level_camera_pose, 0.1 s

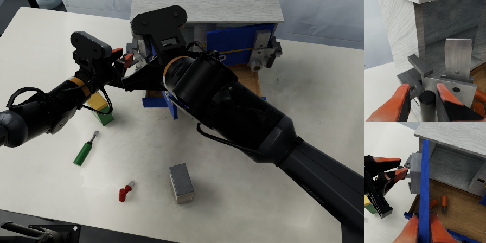R -34 396 334, -27 65 71, 93 0 36, 8. L -138 501 446, 48 30 83, 85 7 -52, 24. Camera 704, 1 88 47, 100 -1 0
R492599334473565571593500536008 L466625362548530583585507448024

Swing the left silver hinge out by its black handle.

R492599334473565571593500536000 L466627361547532582586502449030
